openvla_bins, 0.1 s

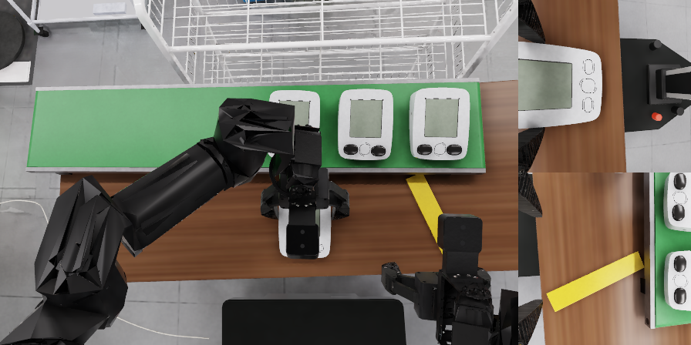R 282 155 762, 13 -13 98, 99 1 -13, 97. L 88 91 841, 11 45 88, -99 0 12, 97. Camera 905, -12 -19 -98

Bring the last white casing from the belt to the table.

128 128 128 128 128 128 255 127 128 129 128 127 128 255
